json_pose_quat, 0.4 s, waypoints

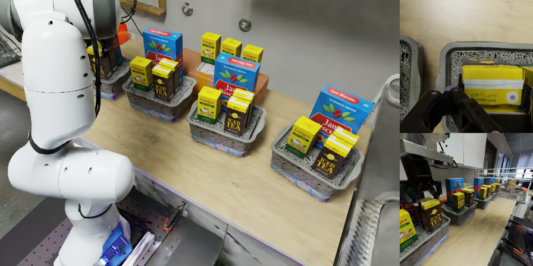R 458 418 198, -18 -3 -98, -18 98 1, 61. Camera -161 -398 790, 59 34 -73, 52 -85 2
{"arm": {"position": [0.458, 0.418, 0.198], "rotation": [0.093, 0.089, -0.992, 0.004], "gripper": 0.061}}

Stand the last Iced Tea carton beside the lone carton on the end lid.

{"arm": {"position": [0.457, 0.419, 0.198], "rotation": [0.096, 0.089, -0.991, 0.001], "gripper": 0.086}}
